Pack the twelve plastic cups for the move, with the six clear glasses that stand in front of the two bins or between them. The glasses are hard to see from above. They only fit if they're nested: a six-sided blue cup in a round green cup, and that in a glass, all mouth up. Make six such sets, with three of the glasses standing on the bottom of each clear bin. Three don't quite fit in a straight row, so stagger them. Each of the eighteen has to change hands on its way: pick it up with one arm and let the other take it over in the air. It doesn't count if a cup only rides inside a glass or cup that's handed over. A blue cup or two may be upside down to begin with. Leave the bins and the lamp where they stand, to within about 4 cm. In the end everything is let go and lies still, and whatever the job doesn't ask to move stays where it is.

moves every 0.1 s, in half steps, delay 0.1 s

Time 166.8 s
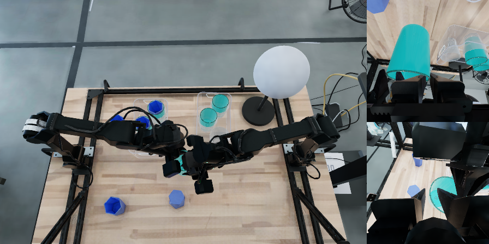C565 R502701296433573490481496598018 L504702315569572509483504598006

R497502501500500500481
R500500500502500501482
R500500500500500500493
R501502498500500500495
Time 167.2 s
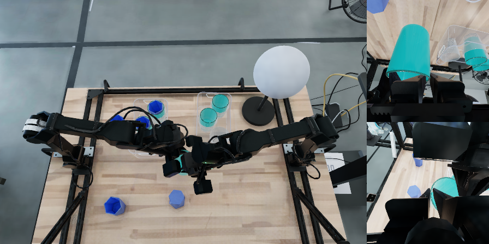C565 R502702296433573490481495598005 L504702315568572509483504598006

R500498500500500500495
R500500500500500500495
hold
hold
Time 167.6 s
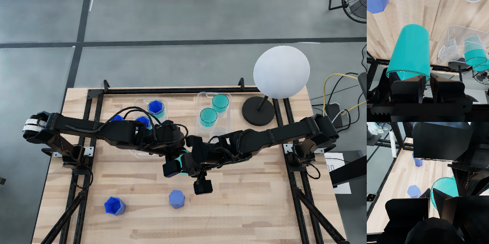C565 R502702296433574490481495598005 L504702315568572510483504598006

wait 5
L497498501500500500522
L495496501500502500522
L478476498500502500517
L464460494
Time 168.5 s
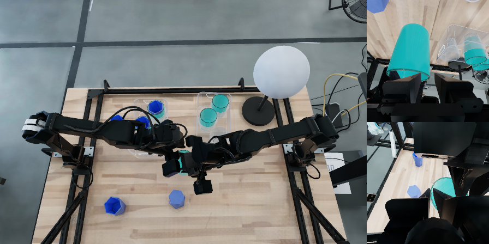C565 R502702296433573490481495598005 L503700315569572509483504598026

R511502513500508500495 L445472483500502500500
R519502526500514500495 L436494475499506502500
R520502529500516500495 L441506474501508503500
R524500533500520500495 L444514473501508503500
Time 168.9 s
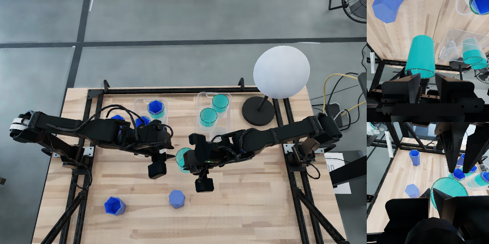C565 R504702300432573495488495599005 L491696311568573506487504599027

R528502538500524500495 L442522469500508500500
R528502538500524500495 L445524471500508500500
R527500540500524500495 L447526472501508503500
R530500539498524499495 L443528470501510503500
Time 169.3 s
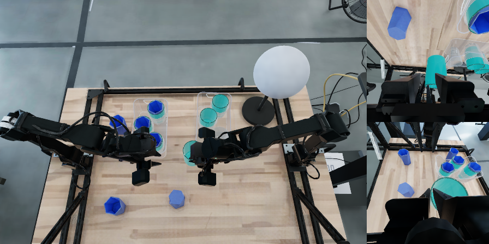C565 R510702307432573506504495600005 L480700305568573503493503600027

R528502538498524499495 L446526469500510500500
R528502538500524500495 L446528469500510500500
R531502542500524500495 L444528468501508503500
R530504539500522500495 L445528471501508503500
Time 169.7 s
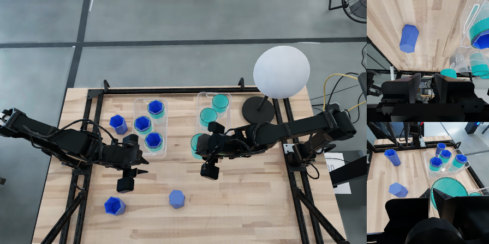C565 R516702315434573517521495598005 L469706299568573498500503600027

R530502539500524500495 L445526471500508500500
R532500540500524500495 L442528469500510500500
R528500538500522500495 L446526469501510503500
R528502538500522500495 L448526471501508503500
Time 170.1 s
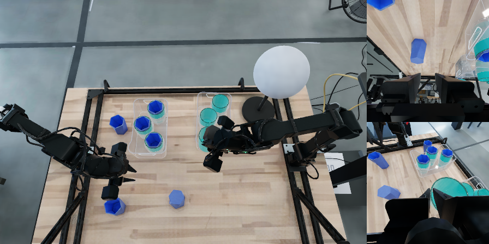C565 R522702323438573528536495593005 L458711293567574494507503600027

R530504539500526500495 L443530470499508502500
R530506539498524499495 L446530469500508500500
R528508538500522500495 L448532471502508501500
R528512536500522500495 L449532472501508503500
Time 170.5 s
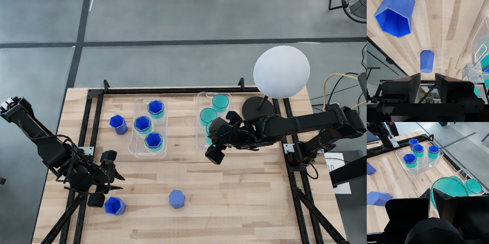C565 R527702331443573537550495586005 L447716287566574490512502599027

R525512532500520500495 L455530475499508502500
R517508522500514500495 L470520484
R511512513500508500495 L481518486500504500500
R509516512500508500495 L484524488
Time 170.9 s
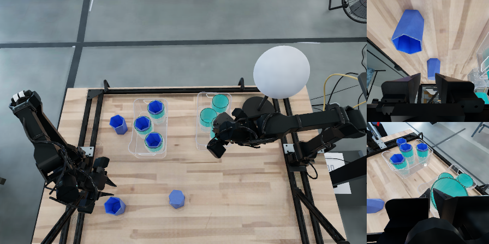C565 R531705335447573543559495581005 L440721283565575487516502599027

R507516511500508500495 L484524488500504500500
R506514509 L487518490
R506510506500504500495 L491516492
R504508505 L494512494
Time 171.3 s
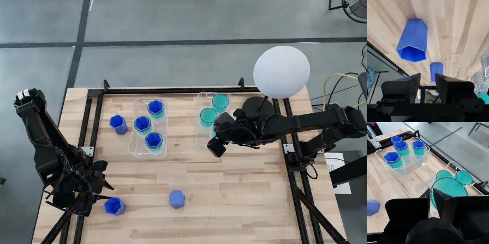C565 R533707337449573545562495578005 L437725281565575486518502598027

R502506504 L495510497500502500500
R502508504501502498495 L495508497
R502504504 L496508495
R502504504500502500495 L494508494
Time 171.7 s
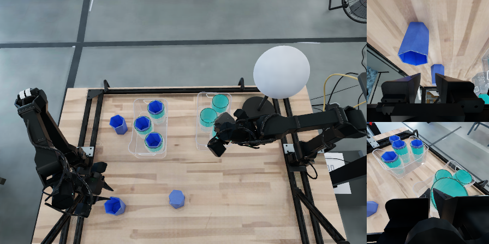C565 R533708338450573546563495578005 L437726280565575485519502598027

R502506504 L495510497
R502504504 L497506498
hold
hold
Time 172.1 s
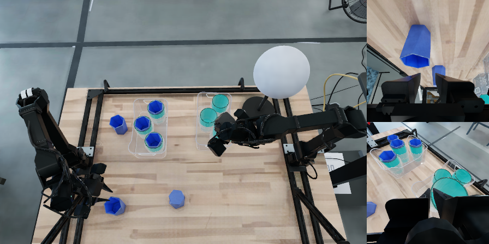C565 R533709338450573546563495577005 L436727279565575485519502598027

hold
hold
R500518500 L504510500
R500536500498502499495 L508520498
R498554499 L511530497
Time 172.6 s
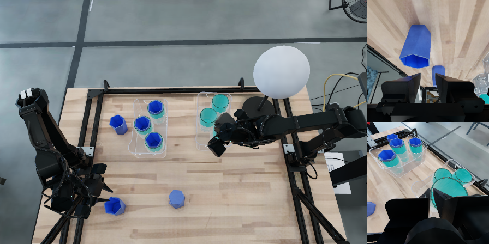C565 R534712338450574546564495577005 L437729280565574486518503598027

R497564501 L512532496
R497570501 L513532498
R498570499 L510530499
R498550499 L507522500502502501491
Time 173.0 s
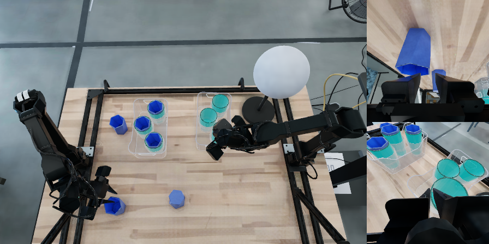C565 R534726338451574546564495577005 L439735279565574486519503598027

R500532500 L505514499502502501491
R500512500502500501517 L503506499500500500477
R500506500500500500517 L500504500500500500482
R500500500500500500513 L498500499500500500493
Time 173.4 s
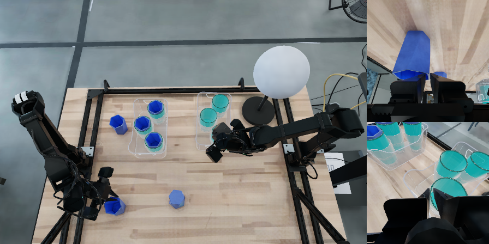C565 R534730338451574546564495577019 L440737279565575486520502598004

hold
hold
hold
hold
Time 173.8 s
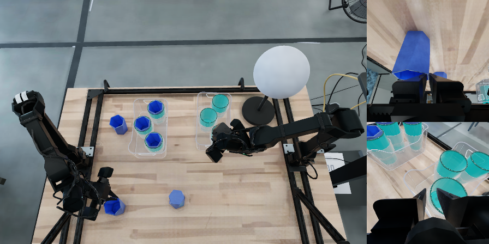C565 R534730338451574546564495577021 L439737279565575486520502598004

R506476494 L499484502
R512450488 L500466500
R495432478501484503500 L502442504
R477426472501470503500 L508424507
R467432470501460503505 L519418519500496500498
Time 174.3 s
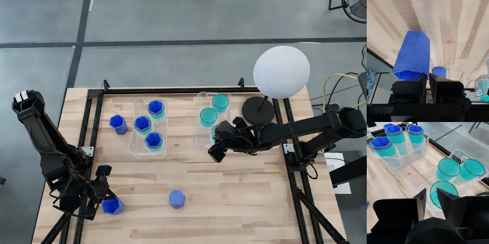C565 R532718335446573541556495582021 L440727279565575486519502598004

R464442471501460503505 L532422529500492500498
R462452474502460501505 L538438537500490500498
R459456475502458501500 L542450539500490500498
R474476484502474501500 L524474522
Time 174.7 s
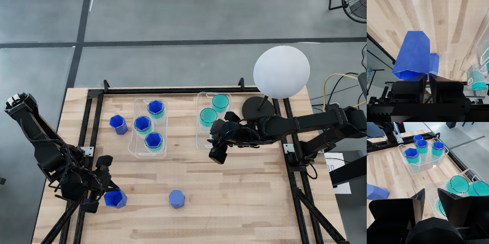C565 R525708329436573524531496595027 L447714286566575490513502599004

R491492495499492502500 L508490507
hold
hold
hold
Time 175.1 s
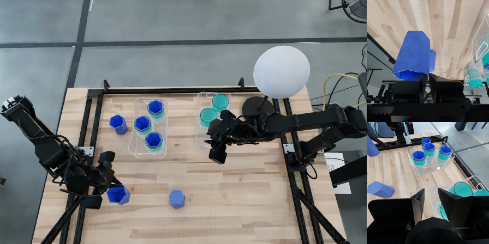C565 R524707329434572521528497596027 L448712287565575490513502599004

hold
R491494495502492501500 L523498521500496500498
R483486490502484501500 L543492540500492500498
R483486490502486501500 L542492539500492500498
R483488490500486500500 L541492537500492500498
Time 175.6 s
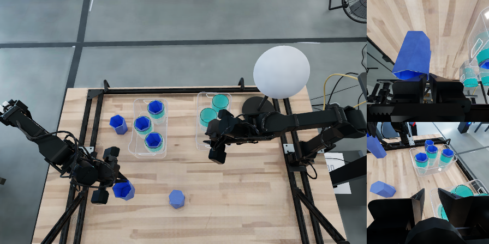C565 R521705327432572517520496598027 L454711292566575493508502600004

R480488490500484500500 L548492544500488500498
R478484489499482502500 L553490548500488500498
R480486488500482500500 L553490548500490500498
R480484488502482501500 L553490548500490500498
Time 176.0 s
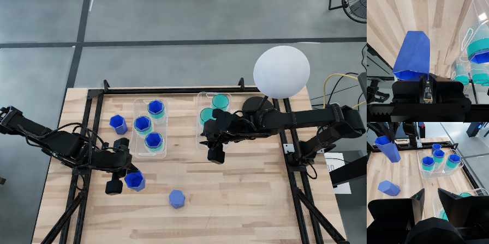C565 R517702325431571509510497599027 L464710301566575498500503600004

R481484489502482501500 L551488547501488498498
R480486488502482501500 L553490548500488500498
R480484488499482502500 L554490549500488500498
R480484488499482502500 L551490547500488500498
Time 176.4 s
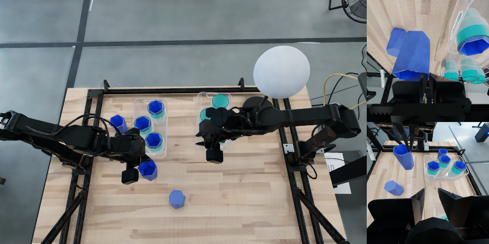C565 R513699323429571501498496600027 L475708311566575504491503600004

R480486488500482500500 L550490545500490500498
R478488486502482501500 L553488548500488500498
R478490486502482501500 L553490548500488500498
R476492485502482501500 L553490548500488500498
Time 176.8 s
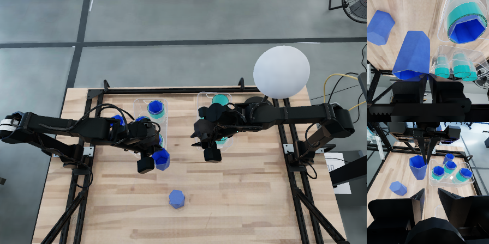C565 R509697320429570492485496599027 L485706321565576509483502598004

R475494487500482500500 L553488548500488500498
R476494485499482502500 L551490547500490500498
R477502488499486502500 L544490539500492500498
R476512490500488500500 L538494535500492500498
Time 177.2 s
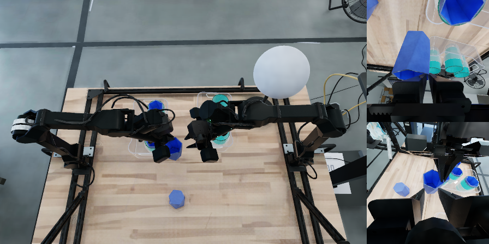C565 R504696318430569484474497597027 L495705330564576514475502597004

R478518494500494500500 L523496521
R484520495 L508500507
R482524496
R474528493
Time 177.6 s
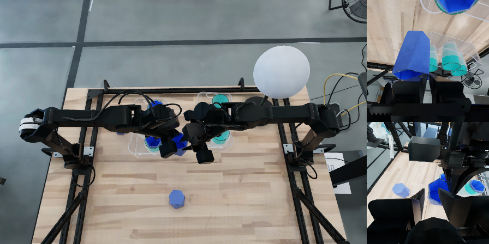C565 R500700317430569482471496596027 L498704332564576516473502596004

R477520495500500500490
R485512498500500500490
R494504499502500501476
R498502499500500500482
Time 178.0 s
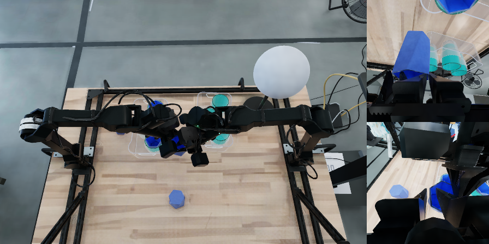C565 R497703316430569482471496596007 L498704332564576516473502596004

R502500501500500500493
R500500500500500500494
R501500498500500500495
R501500498500500500495
L497498498500500500524
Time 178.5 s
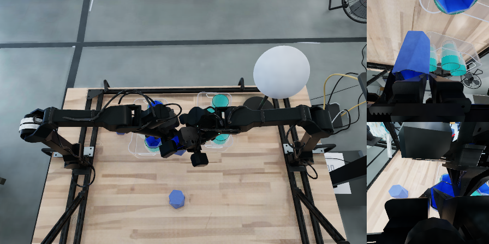C565 R497703316430569482472496596006 L497704333563576516473502596004

L495494497500500500524
L484478495500500500518
L471464494
R508500517500508500496 L470466477500504504500
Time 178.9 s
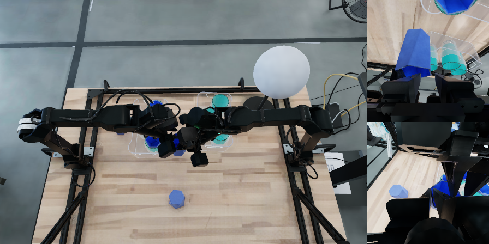C565 R497703316430570482471496596004 L495700331564576516474502596026

R516498528500518500496 L472480464500508507500
R526498546498528499496 L484504453501512510517
R533498557498534499496 L495518450500514512517
R535498561500536500496 L502528447502514513527
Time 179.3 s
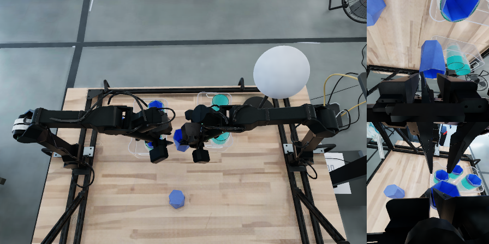C565 R502703324429570493487497599004 L491699323560579511481501598042

R536498560500536500496 L502528450502514513518
R535496561500536500496 L502530450502514513526
R537494562499536502496 L504530451500514512518
R537496562499536502496 L502530450500514512510
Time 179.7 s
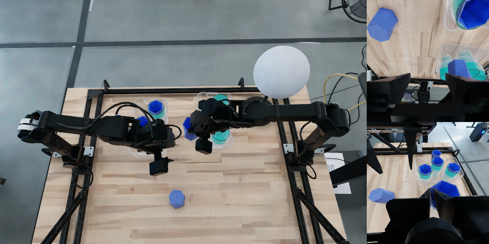C565 R509702336429570511512496599004 L492705312554584506491499600075

R538498561500536500496 L504530451500514512500
R536498560498536499496 L504530451502514513500
R536498560498536499496 L502532450502514513500
R538496561500536500496 L502530450501514510500
